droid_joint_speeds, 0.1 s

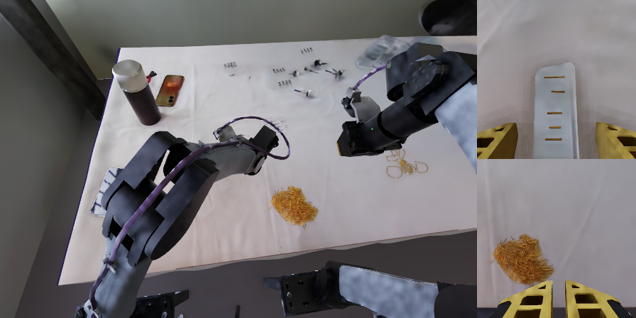R joints -16 82 79 -74 -4 -16, 276 -300 209, 24 0 -97, 0 -100 0, 5. L joints -46 131 87 -30 -43 -65, 406 -23 16, 62 34 -70, 45 -89 -3, 52. Camera 57 3 584, 50 -11 -86, -12 -99 6

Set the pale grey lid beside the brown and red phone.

[0.00, 0.00, 0.00, 0.00, 0.00, 0.00, 0.96, 0.00, 0.02, -0.03, 0.06, -0.02, -0.01, 0.49]
